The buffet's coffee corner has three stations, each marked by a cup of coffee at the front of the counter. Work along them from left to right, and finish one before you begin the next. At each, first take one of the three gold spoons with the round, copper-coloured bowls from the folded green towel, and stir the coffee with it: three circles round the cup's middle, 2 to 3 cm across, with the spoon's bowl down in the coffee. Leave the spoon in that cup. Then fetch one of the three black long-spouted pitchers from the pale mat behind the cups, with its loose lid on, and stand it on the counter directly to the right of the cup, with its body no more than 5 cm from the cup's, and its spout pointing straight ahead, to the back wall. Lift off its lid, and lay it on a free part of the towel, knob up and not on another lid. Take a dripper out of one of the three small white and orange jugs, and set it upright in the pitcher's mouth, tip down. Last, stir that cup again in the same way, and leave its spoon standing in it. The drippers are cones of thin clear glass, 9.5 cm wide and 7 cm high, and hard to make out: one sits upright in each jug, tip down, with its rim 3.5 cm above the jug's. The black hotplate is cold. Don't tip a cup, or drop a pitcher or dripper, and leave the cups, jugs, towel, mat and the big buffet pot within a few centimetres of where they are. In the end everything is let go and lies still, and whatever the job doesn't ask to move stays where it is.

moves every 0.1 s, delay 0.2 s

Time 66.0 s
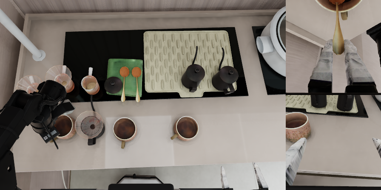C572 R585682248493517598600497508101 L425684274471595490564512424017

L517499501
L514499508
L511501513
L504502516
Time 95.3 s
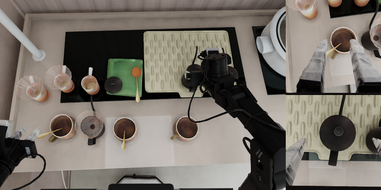C572 R559680331497576565600501504101 L423663274506567574600500492033

R499511502499501499500
R499521505
R498531506
R499535505
R500533504
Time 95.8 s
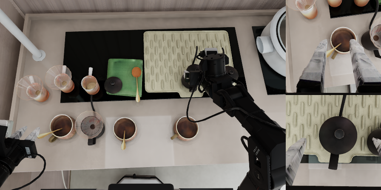C572 R558684332497575566600500503101 L423663274506567574600500492033

R501531504
R502527503
R502523503
R501517502
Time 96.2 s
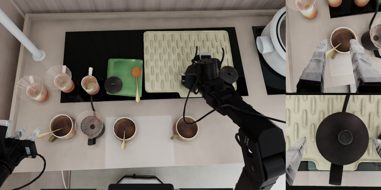C572 R558695334498576565600500503101 L423663274506567574600500492033

R501513501
R501508500499500500460
R501504500499500500460
R501502500500500500460
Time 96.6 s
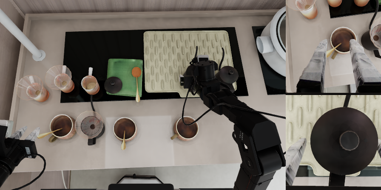C572 R558700335498576565600500503095 L423663274506567574600500492033

R501502500500500500460
R501502500500500500460
R501502500500500500460
R501493500
